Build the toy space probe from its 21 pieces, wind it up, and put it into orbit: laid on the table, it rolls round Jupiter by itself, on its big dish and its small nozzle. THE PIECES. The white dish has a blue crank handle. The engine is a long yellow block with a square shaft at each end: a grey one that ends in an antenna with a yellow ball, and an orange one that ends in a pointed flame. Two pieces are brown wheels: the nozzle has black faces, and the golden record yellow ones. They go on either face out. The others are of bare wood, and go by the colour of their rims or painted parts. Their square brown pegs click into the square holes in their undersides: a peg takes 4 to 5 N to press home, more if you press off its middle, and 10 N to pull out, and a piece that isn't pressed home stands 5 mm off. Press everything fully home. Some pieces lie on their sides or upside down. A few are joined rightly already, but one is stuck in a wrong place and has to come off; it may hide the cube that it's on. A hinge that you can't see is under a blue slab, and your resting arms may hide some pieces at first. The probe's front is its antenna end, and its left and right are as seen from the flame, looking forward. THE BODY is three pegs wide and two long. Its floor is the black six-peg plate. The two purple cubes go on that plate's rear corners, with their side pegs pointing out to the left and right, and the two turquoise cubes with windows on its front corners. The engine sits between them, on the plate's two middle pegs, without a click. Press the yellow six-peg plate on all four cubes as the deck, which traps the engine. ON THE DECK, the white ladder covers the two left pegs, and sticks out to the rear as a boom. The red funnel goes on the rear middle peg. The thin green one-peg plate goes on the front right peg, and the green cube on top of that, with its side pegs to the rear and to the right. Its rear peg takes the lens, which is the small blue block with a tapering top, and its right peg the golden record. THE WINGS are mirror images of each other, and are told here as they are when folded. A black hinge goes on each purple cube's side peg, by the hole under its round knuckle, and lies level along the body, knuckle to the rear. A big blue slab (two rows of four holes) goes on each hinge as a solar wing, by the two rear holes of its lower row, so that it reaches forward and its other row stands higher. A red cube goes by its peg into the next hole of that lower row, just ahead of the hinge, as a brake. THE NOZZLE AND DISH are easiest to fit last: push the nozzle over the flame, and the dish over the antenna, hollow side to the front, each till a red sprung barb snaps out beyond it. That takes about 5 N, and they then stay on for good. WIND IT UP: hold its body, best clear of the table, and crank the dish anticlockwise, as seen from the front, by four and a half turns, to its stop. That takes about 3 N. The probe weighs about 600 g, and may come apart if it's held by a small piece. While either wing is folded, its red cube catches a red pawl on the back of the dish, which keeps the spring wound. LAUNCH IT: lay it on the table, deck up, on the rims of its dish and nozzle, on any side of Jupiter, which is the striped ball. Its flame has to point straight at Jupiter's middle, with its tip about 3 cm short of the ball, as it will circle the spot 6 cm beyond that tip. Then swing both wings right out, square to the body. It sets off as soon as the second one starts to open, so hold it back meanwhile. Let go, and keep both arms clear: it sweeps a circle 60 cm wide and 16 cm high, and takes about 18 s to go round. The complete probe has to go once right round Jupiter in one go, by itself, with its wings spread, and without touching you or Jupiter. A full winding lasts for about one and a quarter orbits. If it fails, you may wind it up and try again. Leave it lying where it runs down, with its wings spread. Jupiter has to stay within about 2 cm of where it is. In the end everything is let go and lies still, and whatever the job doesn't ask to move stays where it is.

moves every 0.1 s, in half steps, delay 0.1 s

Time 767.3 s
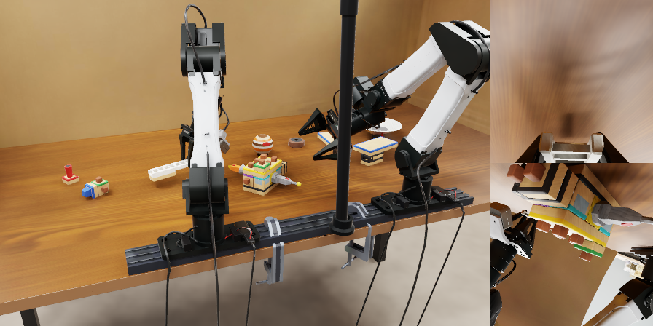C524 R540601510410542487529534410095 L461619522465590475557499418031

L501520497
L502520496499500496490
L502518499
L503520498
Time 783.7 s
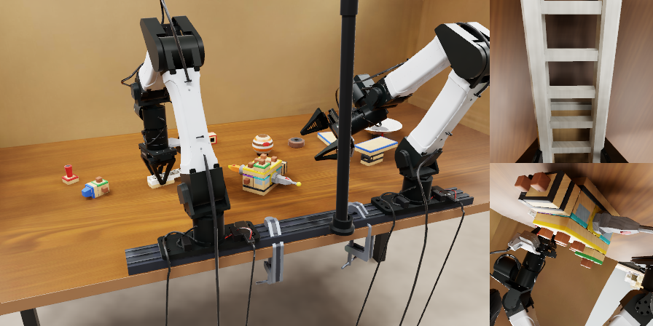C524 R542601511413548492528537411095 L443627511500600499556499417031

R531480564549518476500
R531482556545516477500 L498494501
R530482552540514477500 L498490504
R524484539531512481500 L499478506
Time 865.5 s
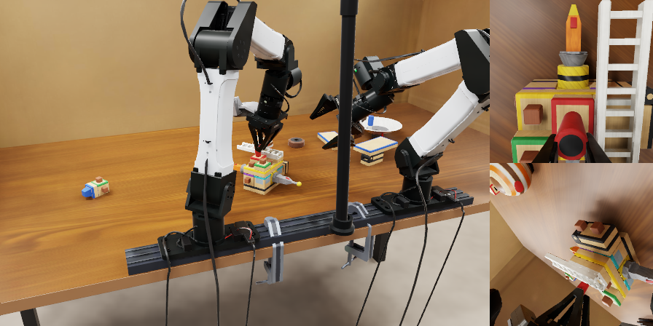C524 R549597523423561520527559424096 L510603509480597510555503583018

L508546458487500502490
L499546452489500495490
L499530470489500495490
L502516489484500498490
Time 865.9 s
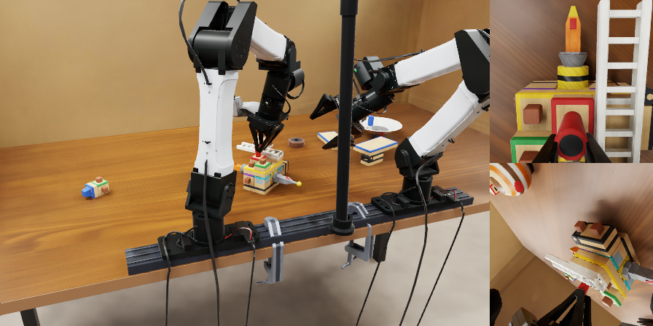C524 R549597523423561520527559424096 L510603508479597514555499583018

L502506499487500502490
L500492507494500502490
L501494504
L501494509
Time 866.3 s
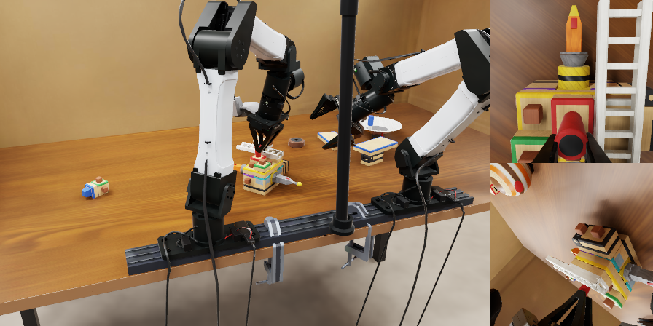C524 R549597523423561520527559424096 L510603507479597512555501583018

L502494511
L502494511
L502494511
L502494511
L502494511
L502494513
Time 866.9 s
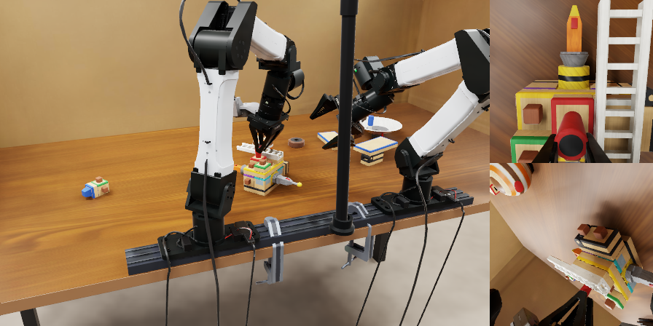C524 R549597523423561520527559424096 L510603507479597511555503583018

L501494512
L500494510
L500492510
L500492510
L500492510
L500494510
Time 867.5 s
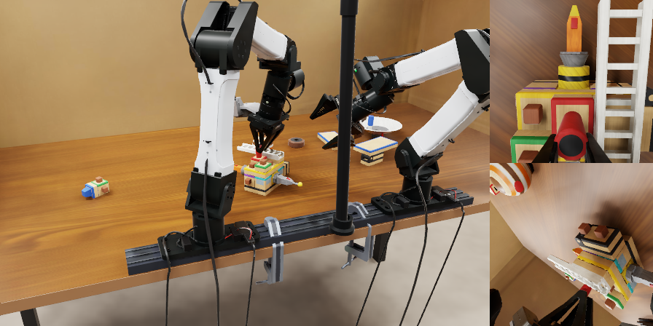C524 R549597523423561520527559424096 L511603507479597510556503583018

L500494510
L498494508
L498494508
L498494508506500501522
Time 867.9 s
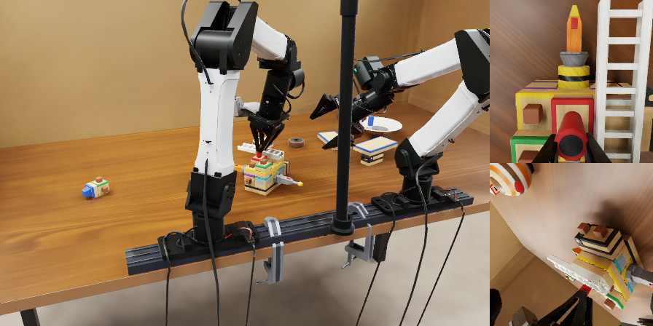C524 R549597523423561520527559424096 L511603507480597510556503583018

L498494508506500501522
L497496507504500502517
L496496505
L496498505
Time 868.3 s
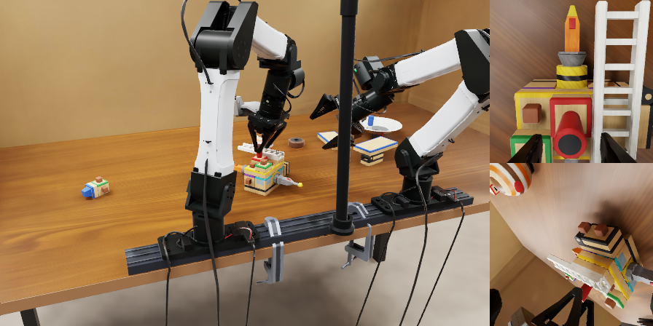C524 R549597523423561520527559424096 L511603508480597510556503583038

L496498505
L495498503
L495498503
L495500503
L495500503
L495500503
L495500503
L495500503
L495500503
L496500501
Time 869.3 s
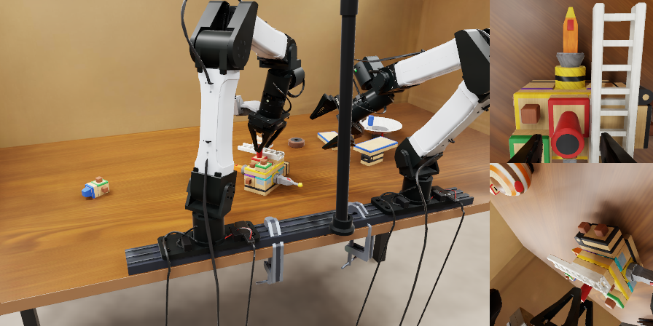C524 R549597523423561520527559424096 L511603508480597511556502583038

hold
hold
hold
L499498498
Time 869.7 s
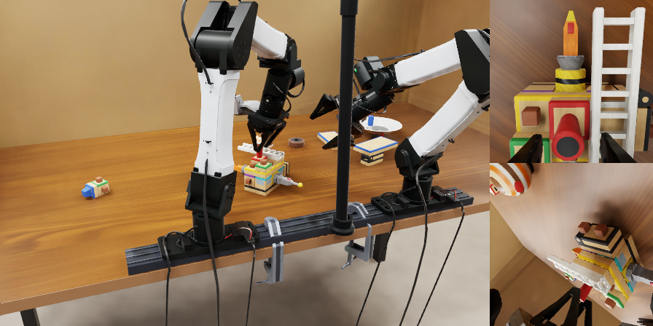C524 R549597523423561520527559424096 L510603508479597512555502583038

L501494497
L503484498
L508472497
L507458500
L505450504
L490448514502500496500
